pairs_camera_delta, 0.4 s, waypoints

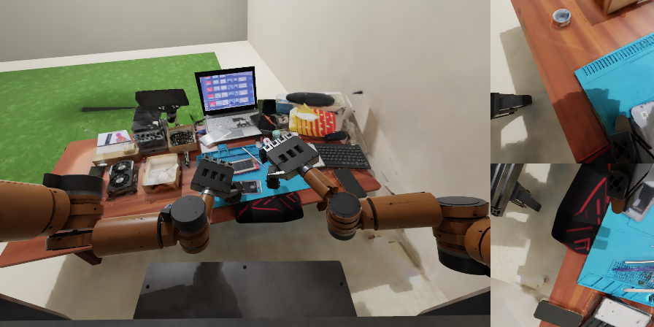R 109 41 801, -1 66 75, -15 74 -66, 94, tips -93 -64 157, -136 -163 151, -111 -183 149, -37 -90 43, -19 -109 35. L -87 105 847, -5 66 75, -47 -68 57, 87, tips -94 67 155, -132 159 151, -104 176 150, -37 91 42, -18 109 35. Base. Camera 711, 0 -68 -73

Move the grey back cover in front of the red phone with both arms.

R: position x=+0 y=+0 z=+0 grip=-1 thumb thumb_x=+0 thumb_y=+0 thumb_z=+0 index index_x=+0 index_y=+0 index_z=+0 middle middle_x=+0 middle_y=+0 middle_z=+0 ring ring_x=+0 ring_y=+0 ring_z=+0 little little_x=+0 little_y=+0 little_z=+0 | L: position x=-5 y=-12 z=-18 rotation rx=-0.1 ry=-0.2 rz=+0.1 grip=-1 thumb thumb_x=+0 thumb_y=+0 thumb_z=+0 index index_x=+0 index_y=+0 index_z=+0 middle middle_x=+0 middle_y=+0 middle_z=+0 ring ring_x=+0 ring_y=+0 ring_z=+0 little little_x=+0 little_y=+0 little_z=+0 | base forward=+0 left=+0 turn_left=+0.0
